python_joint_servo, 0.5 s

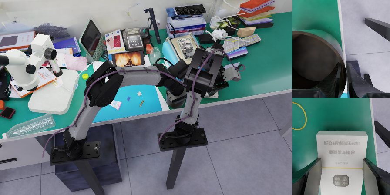R joints -33 93 54 -41 23 64, 223 -417 41, -7 -41 -91, -99 16 1, 50. L joints -69 123 95 -32 11 21, 162 -245 61, 0 -53 -85, -100 4 -2, 6. Camera -451 -8 1037, 56 -8 -83, -14 -99 0
right.servo_j([-0.570, 1.620, 0.935, -0.708, 0.399, 1.119])
right.gripper.move(0.050)
left.servo_j([-1.198, 2.153, 1.661, -0.554, 0.195, 0.363])
left.gripper.move(0.006)

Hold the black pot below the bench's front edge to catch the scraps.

right.servo_j([-0.573, 1.601, 0.969, -0.741, 0.398, 1.114])
right.gripper.move(0.043)
left.servo_j([-1.199, 2.133, 1.696, -0.588, 0.188, 0.365])
left.gripper.move(0.000)
